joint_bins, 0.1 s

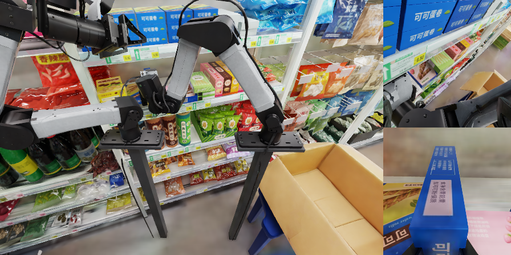R joints 77 129 58 54 57 13, 247 207 55, 93 32 -16, 33 -94 3, 24. L joints -59 8 59 -76 -18 -33, 86 191 283, 72 -58 -39, -44 -81 39, 89. Camera -426 0 419, 76 4 -65, 4 -100 -2

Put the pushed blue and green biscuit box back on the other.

128 126 124 134 125 125 37 128 128 128 128 128 128 230
